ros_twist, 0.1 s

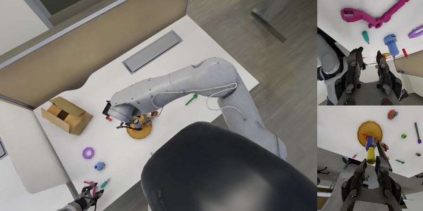R 400 15 246, 5 -1 -100, 49 -87 3, 25. L 247 389 78, 14 -47 -87, 99 0 15, 35. Camera 189 17 1007, 24 -18 -95, -61 -79 0

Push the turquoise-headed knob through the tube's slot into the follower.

right_twist: {linear: {x: 0.000, y: 0.000, z: 0.000}, angular: {x: 0.00, y: 0.00, z: 0.00}}
right_gripper: {position: 0.007}
left_twist: {linear: {x: -0.016, y: 0.030, z: -0.018}, angular: {x: -0.16, y: 0.27, z: 0.24}}
left_gripper: {position: 0.035}
